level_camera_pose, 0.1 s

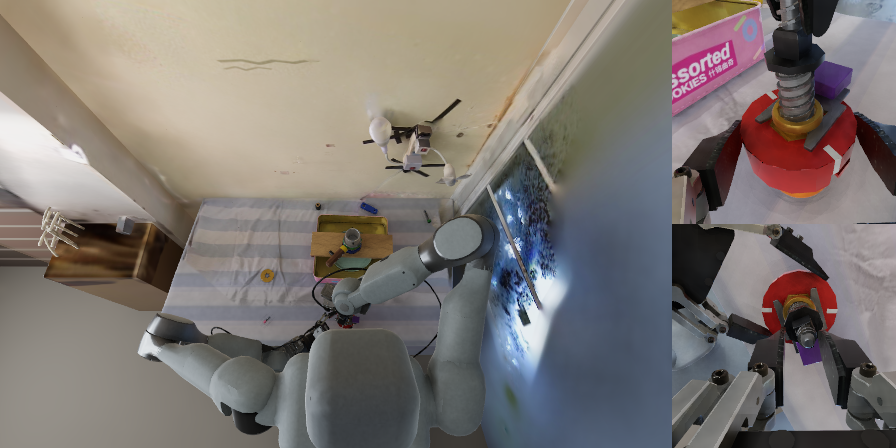R 19 1174 201, 2 100 0, 41 0 91, 25. L 19 1248 203, 78 35 52, 55 0 -83, 68. Camera 1293, -1 90 43, 100 1 0
R505794300502600500541500591025 L505812301578535552555500417068

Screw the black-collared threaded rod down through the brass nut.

R505794300502600500541500591026 L505812301578535552555500417055
